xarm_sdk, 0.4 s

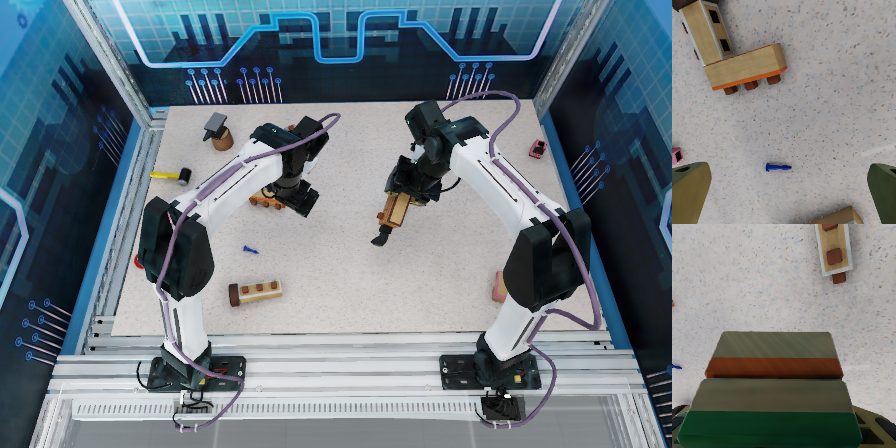R 338 -129 170, 15 32 -94, -25 -90 -35, 31. L 353 127 147, 26 18 -95, -43 -86 -28, 86. Camera -165 -2 933, 49 1 -87, -1 -100 -2
right.set_servo_cartesian([337.9, -129.2, 170.5, -159.6, -3.1, -16.9])
right.set_gripper_position(284)
left.set_servo_cartesian([353.1, 127.3, 147.0, -163.4, -8.0, -29.2])
left.set_gripper_position(790)

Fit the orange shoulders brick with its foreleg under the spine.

right.set_servo_cartesian([343.0, -127.9, 187.1, -164.4, -14.0, -12.2])
right.set_gripper_position(156)
left.set_servo_cartesian([400.5, 157.2, 118.5, -170.5, -13.2, -23.6])
left.set_gripper_position(791)
